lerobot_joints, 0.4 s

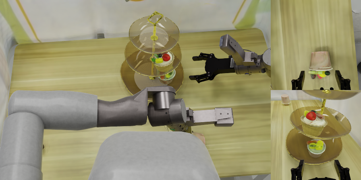R joints 60 45 -70 -44 49 -16 66, 569 -224 108, 29 85 -44, 95 -29 8, 70. L joints -82 3 98 -93 -69 61 -4, 330 -173 88, 10 -37 -92, -99 6 -14, 70. Camera -79 27 1047, 52 -4 -85, -7 -100 0
{"right_j1.pos": 59.5, "right_j2.pos": 44.9, "right_j3.pos": -70.5, "right_j4.pos": -43.9, "right_j5.pos": 48.8, "right_j6.pos": -15.6, "right_j7.pos": 66.3, "right_grip.pos": 99, "left_j1.pos": -81.9, "left_j2.pos": 2.7, "left_j3.pos": 98.0, "left_j4.pos": -92.9, "left_j5.pos": -69.1, "left_j6.pos": 61.0, "left_j7.pos": -4.0, "left_grip.pos": 100}

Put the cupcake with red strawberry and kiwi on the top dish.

{"right_j1.pos": 59.5, "right_j2.pos": 44.9, "right_j3.pos": -70.5, "right_j4.pos": -43.9, "right_j5.pos": 48.8, "right_j6.pos": -15.6, "right_j7.pos": 66.3, "right_grip.pos": 100, "left_j1.pos": -81.2, "left_j2.pos": -2.0, "left_j3.pos": 104.8, "left_j4.pos": -86.3, "left_j5.pos": -70.5, "left_j6.pos": 54.2, "left_j7.pos": -2.9, "left_grip.pos": 100}
